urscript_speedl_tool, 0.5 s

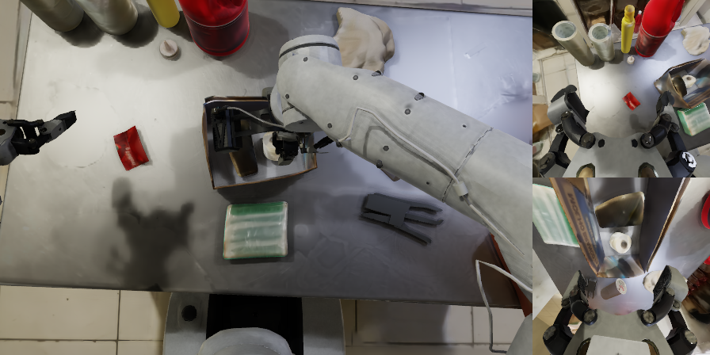R 39 693 150, -12 99 -1, -10 0 99, 120. L -334 573 167, 27 58 77, 95 -3 -31, 120. Camera 861, 2 100 9, 100 -2 0

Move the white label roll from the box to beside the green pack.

speedl(in_tool([-0.004, -0.006, 0.051, -0.02, 0.00, 0.09]), a=5) # right
rq_move(68) # right
speedl(in_tool([0.000, 0.000, 0.000, 0.00, 0.00, 0.00]), a=5) # left
rq_move(0) # left
